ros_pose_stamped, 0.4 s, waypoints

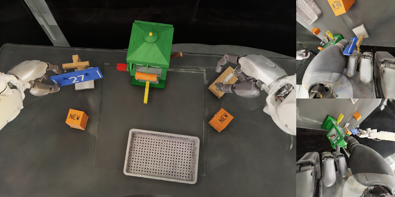R 513 -176 276, 10 60 -80, -99 12 -4, 30, tips -48 -74 198, -46 -112 198, -25 -77 96, -5 -80 91, 13 -87 82. L 546 300 144, 5 -40 -91, 98 21 -4, 8, tips -40 86 191, -40 102 191, -25 77 98, -4 79 93, 14 85 83. Camera 237 13 950, 30 0 -95, 1 -100 0
right_pose: {position: {x: 0.5128, y: -0.1758, z: 0.2760}, orientation: {x: -0.632, y: 0.706, z: 0.198, w: 0.251}}
right_gripper: {position: 0.0298}
right_thumb: {thumb_x: -0.0484, thumb_y: -0.0740, thumb_z: 0.1985}
right_index: {index_x: -0.0456, index_y: -0.1122, index_z: 0.1981}
right_middle: {middle_x: -0.0255, middle_y: -0.0774, middle_z: 0.0964}
right_ring: {ring_x: -0.0052, ring_y: -0.0804, ring_z: 0.0908}
right_little: {little_x: 0.0128, little_y: -0.0866, little_z: 0.0815}
left_pose: {position: {x: 0.5459, y: 0.3003, z: 0.1435}, orientation: {x: 0.612, y: 0.763, z: -0.145, w: 0.149}}
left_gripper: {position: 0.0081}
left_thumb: {thumb_x: -0.0397, thumb_y: 0.0862, thumb_z: 0.1910}
left_index: {index_x: -0.0404, index_y: 0.1022, index_z: 0.1910}
left_middle: {middle_x: -0.0253, middle_y: 0.0770, middle_z: 0.0980}
left_ring: {ring_x: -0.0040, ring_y: 0.0790, ring_z: 0.0931}
left_little: {little_x: 0.0143, little_y: 0.0848, little_z: 0.0825}

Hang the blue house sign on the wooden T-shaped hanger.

right_pose: {position: {x: 0.5127, y: -0.1758, z: 0.2761}, orientation: {x: -0.633, y: 0.706, z: 0.197, w: 0.251}}
right_gripper: {position: 0.0318}
right_thumb: {thumb_x: -0.0482, thumb_y: -0.0743, thumb_z: 0.1984}
right_index: {index_x: -0.0455, index_y: -0.1118, index_z: 0.1980}
left_pose: {position: {x: 0.5609, y: 0.3105, z: 0.1103}, orientation: {x: 0.649, y: 0.740, z: -0.114, w: 0.132}}
left_gripper: {position: 0.0000}
left_thumb: {thumb_x: -0.0396, thumb_y: 0.0863, thumb_z: 0.1908}
left_index: {index_x: -0.0402, index_y: 0.1017, index_z: 0.1907}
